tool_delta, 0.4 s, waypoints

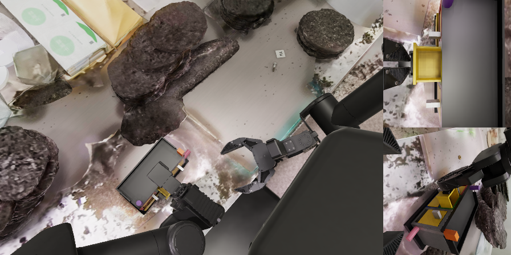R 92 843 139, -85 45 -29, -32 -1 95, 108. L -35 859 69, -21 96 17, 63 0 77, 10. Camera 946, 0 95 31, 100 0 0

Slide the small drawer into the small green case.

R500500500 L519500506500500501497
